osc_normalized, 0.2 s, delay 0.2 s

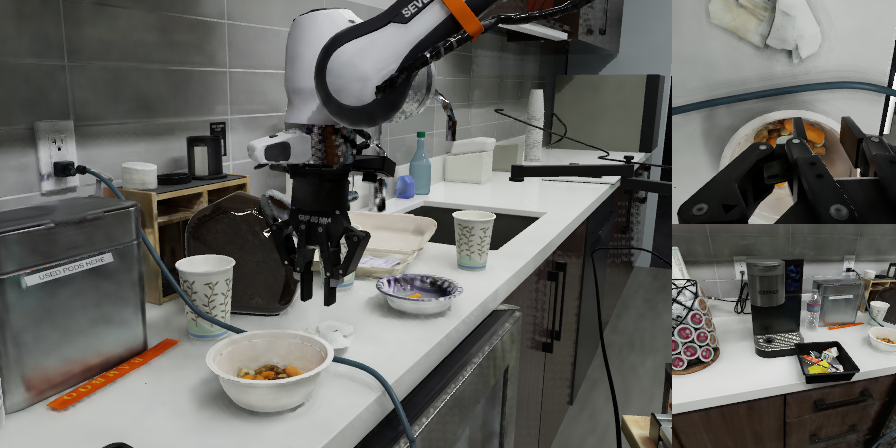R 538 -126 112, 2 1 -100, -94 34 -1, 32. Camera 380 620 372, 17 -96 -21, -98 -18 0

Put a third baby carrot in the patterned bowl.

[0.066, 0.128, -0.012, 0.001, -0.002, 0.050, 0.28]
